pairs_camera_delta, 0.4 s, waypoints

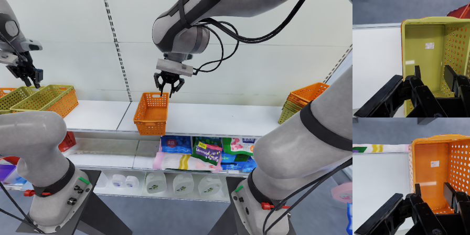R -48 -110 690, -22 76 61, -97 -17 -14, 38. L -704 -159 715, -20 75 63, -98 -20 -7, 40. Camera 622, 0 -74 -68

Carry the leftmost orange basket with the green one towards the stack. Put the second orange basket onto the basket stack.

R: position x=-17 y=+2 z=+4 rotation rx=+1.0 ry=+1.0 rz=-1.7 grip=-1 | L: rotation rx=-0.1 ry=+0.1 rz=+0.0 grip=+1
